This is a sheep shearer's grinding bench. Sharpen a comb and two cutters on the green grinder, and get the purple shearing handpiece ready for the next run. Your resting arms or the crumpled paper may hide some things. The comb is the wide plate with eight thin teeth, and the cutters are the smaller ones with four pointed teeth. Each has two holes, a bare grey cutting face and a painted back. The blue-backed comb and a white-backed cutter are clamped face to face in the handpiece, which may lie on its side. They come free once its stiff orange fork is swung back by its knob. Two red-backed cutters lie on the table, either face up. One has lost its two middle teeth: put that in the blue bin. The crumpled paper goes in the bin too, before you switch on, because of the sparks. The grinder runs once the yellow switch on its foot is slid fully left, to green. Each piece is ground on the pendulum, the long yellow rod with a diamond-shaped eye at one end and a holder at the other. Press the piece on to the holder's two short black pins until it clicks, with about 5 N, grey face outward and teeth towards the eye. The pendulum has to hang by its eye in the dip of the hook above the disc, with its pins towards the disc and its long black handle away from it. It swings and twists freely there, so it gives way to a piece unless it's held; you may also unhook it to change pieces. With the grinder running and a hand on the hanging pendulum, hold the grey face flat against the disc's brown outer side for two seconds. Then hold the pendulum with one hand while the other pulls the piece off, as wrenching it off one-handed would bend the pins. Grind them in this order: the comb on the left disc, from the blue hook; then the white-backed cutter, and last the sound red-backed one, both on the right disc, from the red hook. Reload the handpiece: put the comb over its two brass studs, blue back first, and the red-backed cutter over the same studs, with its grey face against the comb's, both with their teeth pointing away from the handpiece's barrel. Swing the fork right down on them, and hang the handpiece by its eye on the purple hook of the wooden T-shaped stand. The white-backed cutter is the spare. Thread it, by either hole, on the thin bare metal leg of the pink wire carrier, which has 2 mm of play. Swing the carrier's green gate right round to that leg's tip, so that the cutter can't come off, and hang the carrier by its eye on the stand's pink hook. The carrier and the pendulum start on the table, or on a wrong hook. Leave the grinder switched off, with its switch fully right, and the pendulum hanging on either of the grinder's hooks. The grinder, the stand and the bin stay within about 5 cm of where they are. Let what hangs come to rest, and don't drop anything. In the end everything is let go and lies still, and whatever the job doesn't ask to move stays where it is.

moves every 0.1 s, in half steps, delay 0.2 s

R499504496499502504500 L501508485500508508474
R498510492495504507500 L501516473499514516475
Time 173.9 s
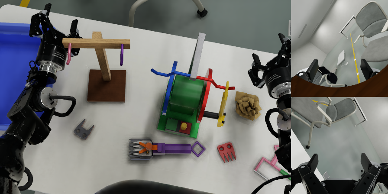C569 R586711371495530595558423527087e577657259 L442701389516494599434425506088e425671276

R501520484492508512500 L496534448496524531483
R502524477491512516500 L498542429494534542500
R500528471489514518500 L492550418493538548500
R498528470488514521500 L491548414492542551500
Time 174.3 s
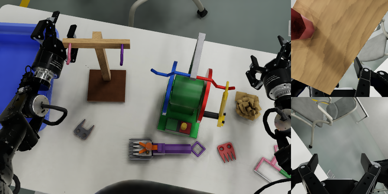C569 R585713369497532595564428527087e580658256 L444704382530499595448416515063e419670273

R498528468486514521500 L495546415492544551500
R498526468486514519500 L496540421492544553500e447460478
R497524466486514519500 L505536432492544551500
R497522466486514519500 L509530441491542549500
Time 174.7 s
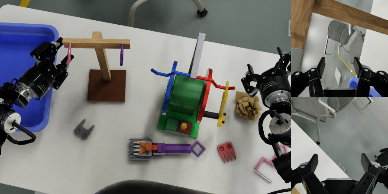C569 R585718363502541591576441525087e584661250 L445714365556519581489405530063e406663268

R497522464486514519500 L514528448491544549500
R497522464486514519500 L518518458493546548500
R496520462486514519500 L516518460495548548500
R498518462486514519500 L514516460495548546500
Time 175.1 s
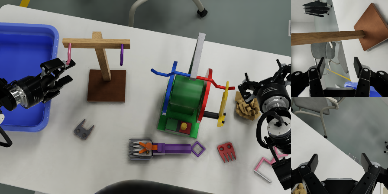C569 R583723356504551586586455522087e587664245 L447721353567547558533412534063e400655268

R498518460486514519500 L510518459495546546500
R498518460486516519500 L511516461497546547500
R496518460484514520500 L508516458497548547500
R496516460484514520500 L508514458497548546500
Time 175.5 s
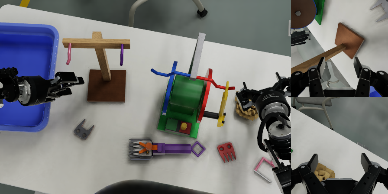C569 R582727348505560580594470517087e588666240 L450726343561572532570432520063e398647273

R498516462486514519500 L506516458497548546500
R496518462486514519500 L505516456498550543500
R497522464485512517500e510498490 L507518456498552543500
R495524466485510517500e511494496 L505520454498552543500
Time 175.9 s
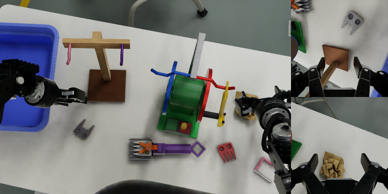C569 R581730340503570572598485509087e589667236 L450731333540591511592461493063e401643279

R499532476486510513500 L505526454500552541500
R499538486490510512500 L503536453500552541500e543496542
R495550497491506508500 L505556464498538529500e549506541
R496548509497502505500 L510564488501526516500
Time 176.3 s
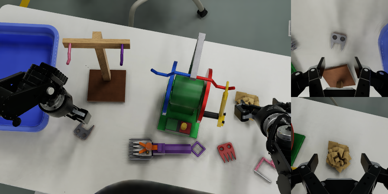C569 R580736334500576564600497502087e589667236 L449737323510600500591491458063e406644285

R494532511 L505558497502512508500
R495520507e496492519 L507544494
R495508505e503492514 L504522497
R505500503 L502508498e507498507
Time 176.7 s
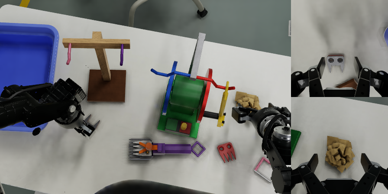C569 R579745334499578562600501500087e586668239 L450749319498600499583501445063e414647290

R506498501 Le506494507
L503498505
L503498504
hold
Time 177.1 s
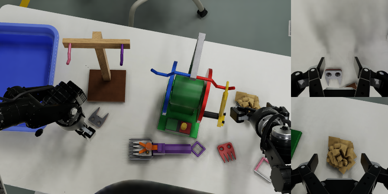C569 R579745335499578563600501501087e586667240 L450751319498600499583501445063e415648291

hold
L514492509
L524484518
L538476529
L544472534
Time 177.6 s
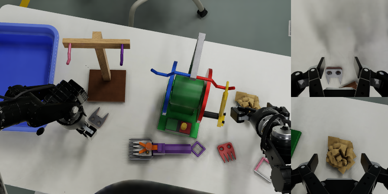C569 R579745335499578563600501501087e586667240 L452750320498600498583501445063e416647292

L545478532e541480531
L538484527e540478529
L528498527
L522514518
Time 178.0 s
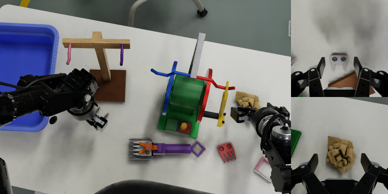C569 R579745335499578563600501501087e586667240 L459746325498600498584500445063e422646295

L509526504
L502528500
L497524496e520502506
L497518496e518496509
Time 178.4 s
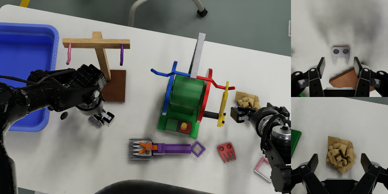C569 R579745335499578563600501501087e586667240 L463748328499600499583501445063e428646298

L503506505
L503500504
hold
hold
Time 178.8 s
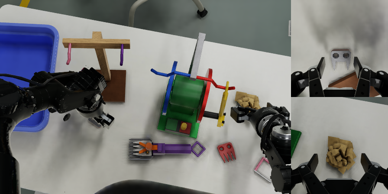C569 R579745335499578563600501501087e586667240 L463751328498600499583501445063e430647298

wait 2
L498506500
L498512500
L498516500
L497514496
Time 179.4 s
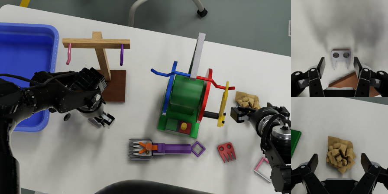C569 R579745335499578563600501501087e586667240 L463752328498600499583501445063e431647298

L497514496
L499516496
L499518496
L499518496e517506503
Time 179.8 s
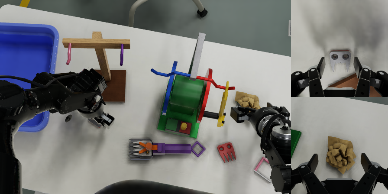C569 R579745335499578563600501501087e586667240 L463754328498600499583501445063e432648298

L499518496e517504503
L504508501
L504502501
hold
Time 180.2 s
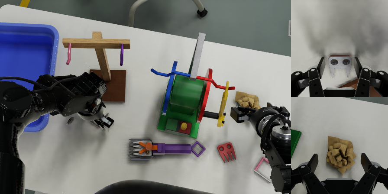C569 R579745335499578563600501501087e586667240 L462757328498600499583501445063e434649298

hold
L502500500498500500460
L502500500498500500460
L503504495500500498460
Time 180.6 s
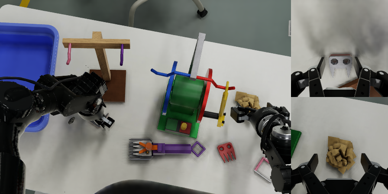C569 R579745335499578563600501501087e586667240 L462757328498600499583501445057e435649298

L500500500
L500500500
hold
L500500500500500500514
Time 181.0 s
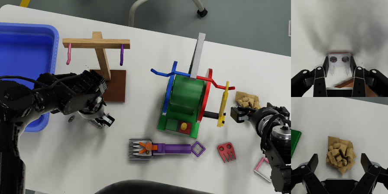C569 R579745335499578563600501501087e586667240 L463756329499600499584500445046e435649298

L500500500500500500460
L498500500500500500460
L498500500500500500460
L500500500500500500460
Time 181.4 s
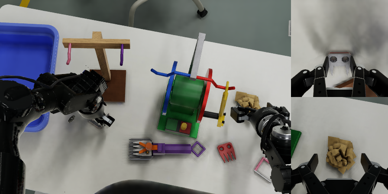C569 R579745335499578563600501501087e586667240 L463756329499600499584500445046e435649298

L500500500500500500460
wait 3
L500482500
L500464500
L493438504502498500490
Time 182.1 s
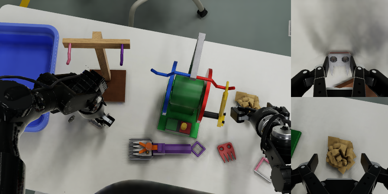C569 R579745335499578563600501501087e586667240 L463756328499600499583500445046e434648299

L484422503502496500490
L460422504504486501490
L442430506508478500490
L415434513510470500490
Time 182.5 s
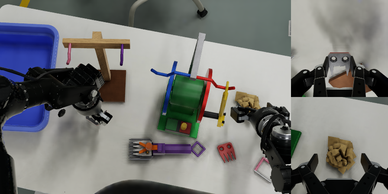C569 R579745335499578563600501501087e586667240 L461744328499600499585500447046e426640299

L399434524510462500490e429436471
L385442537511456504490e441442471
L382446544511454506490
L378468541511452504490
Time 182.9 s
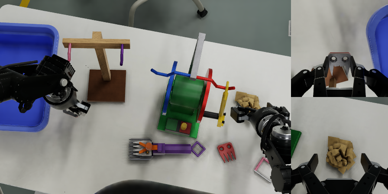C569 R579745335499578563600501501087e586667240 L445732330498600505595503468046e413630295

L372486542513450505490
L369512528513446505490
L372528522513446505490
L380546510512450508490
